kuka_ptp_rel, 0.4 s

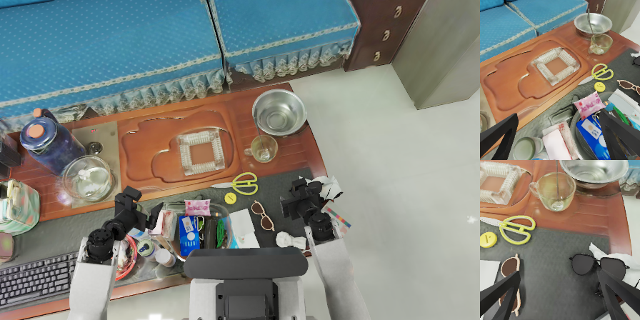R joints 19 -17 7 126 -8 -55 7, 461 -172 155, 71 24 -66, 33 -94 1, 89. L joints -31 32 22 -139 25 52 25, 408 298 297, 74 -36 -56, -45 -89 -2, 90. Camera 80 1 1307, 41 1 -91, -2 -100 -2

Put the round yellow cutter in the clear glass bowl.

R: PTP_REL {A1 -9.72, A2 -17.46, A3 12.94, A4 -1.60, A5 -30.40, A6 0.42, A7 -20.64}
L: PTP_REL {A1 -8.57, A2 8.09, A3 10.74, A4 2.97, A5 4.70, A6 -6.02, A7 10.67}
L: GRIP(89.4)
